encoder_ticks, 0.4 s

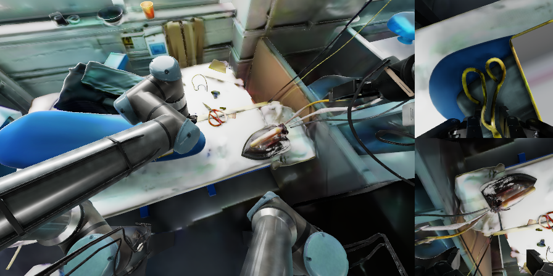R joints 45 -126 111 -95 -71 -42, 373 -372 402, 45 0 -89, 0 100 0, 87. L joints 49 -88 116 -117 -90 -38, 435 103 145, 0 0 -100, 4 100 0, 27. Camera 73 -1 751, 47 0 -88, -1 -100 -1
2556,617,3317,964,1236,1572,87,2609,1041,3362,713,1022,1610,27

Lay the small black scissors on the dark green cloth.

2556,617,3317,964,1236,1572,87,2609,1024,3334,759,1022,1610,38
